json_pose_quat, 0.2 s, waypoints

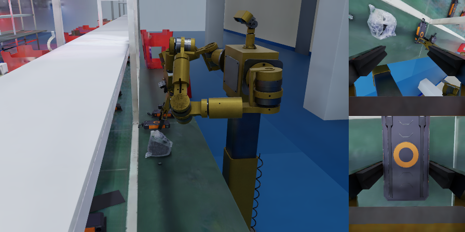R 396 -305 31, 35 1 -94, -1 -100 -1, 85. L 360 16 305, 0 -57 -82, 17 -81 56, 90. Camera 484 1496 760, -10 -93 -34, -99 10 0
{"right": {"position": [0.396, -0.305, 0.031], "rotation": [0.006, -0.985, 0.005, -0.175], "gripper": 0.085}, "left": {"position": [0.360, 0.016, 0.305], "rotation": [0.299, 0.950, 0.083, -0.029], "gripper": 0.090}}

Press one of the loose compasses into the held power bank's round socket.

{"right": {"position": [0.393, -0.307, 0.010], "rotation": [0.007, -0.984, 0.004, -0.176], "gripper": 0.066}, "left": {"gripper": 0.091}}
